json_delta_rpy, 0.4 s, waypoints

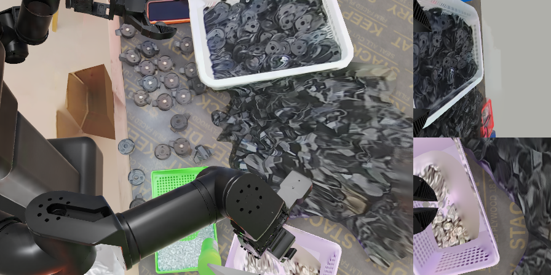R 642 -330 112, 23 -15 -96, 71 -65 27, 8. L 475 228 209, 95 -14 -26, -14 -99 0, 94. Camera 482 -417 1071, 3 35 -93, 100 -7 0

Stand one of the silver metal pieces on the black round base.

{"right": {"position": {"x": -74.0, "y": 140.8, "z": 12.3}, "rotation": {"roll": 0.4, "pitch": -0.2, "yaw": -2.8}, "grip": 0.00}}
